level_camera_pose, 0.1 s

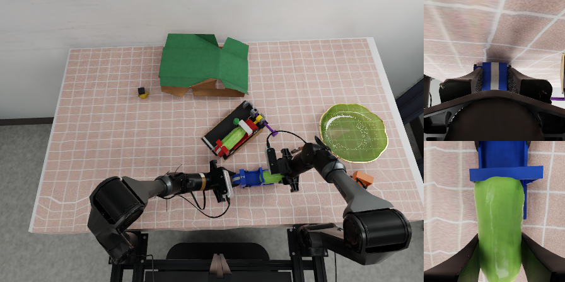R 223 878 217, -20 98 -4, -13 1 99, 39. L 58 884 204, 80 57 16, -19 0 98, 33. Camera 915, -2 93 37, 100 2 0
R556720304480598496487501599039 L515721301580557516481500598033

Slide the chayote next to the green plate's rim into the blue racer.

R550720305481598498489500599000 L514721301579559516481500598000
